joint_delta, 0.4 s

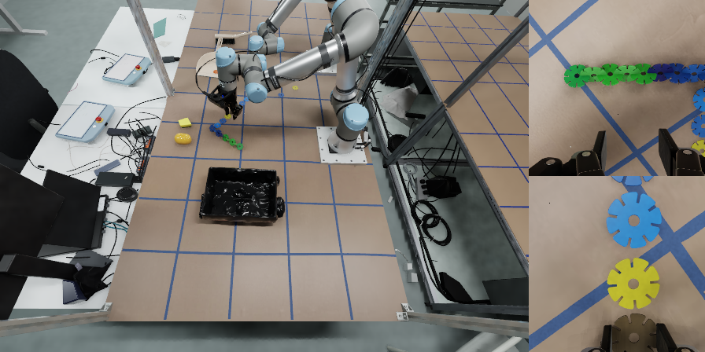R joints 111 -63 108 -137 -90 -33, 486 -44 12, 0 0 -100, 82 -58 0, 38. L joints -82 -106 -98 -64 92 -45, 596 333 175, 0 0 -100, 82 -57 0, 44. Camera 460 1130 1018, -3 -48 -88, -100 -1 5

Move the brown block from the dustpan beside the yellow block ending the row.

R500476492532499500498 L500500500500500500499
